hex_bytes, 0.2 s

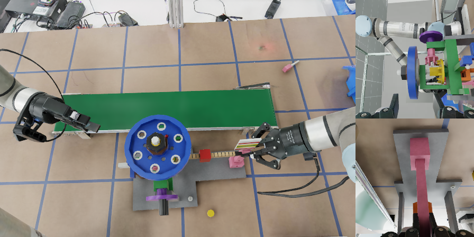R 165 653 180, -76 64 -4, 6 0 -100, 15. L -243 518 219, 92 -10 -38, 11 99 1, 48. Camera 807, -4 91 41, 100 5 0

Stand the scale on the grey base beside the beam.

800800800800800800FFF800800800800800800729
